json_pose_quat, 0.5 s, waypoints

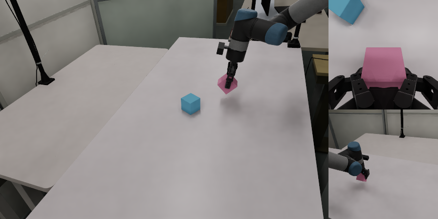R 565 -3 89, 15 12 -98, 19 -98 -9, 57. Camera 371 958 647, 39 -71 -58, -90 -43 -8
{"arm": {"position": [0.565, -0.003, 0.089], "rotation": [0.055, -0.991, -0.092, -0.079], "gripper": 0.057}}

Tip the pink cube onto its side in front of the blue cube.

{"arm": {"position": [0.517, 0.114, 0.068], "rotation": [0.006, -0.957, -0.009, 0.289], "gripper": 0.018}}
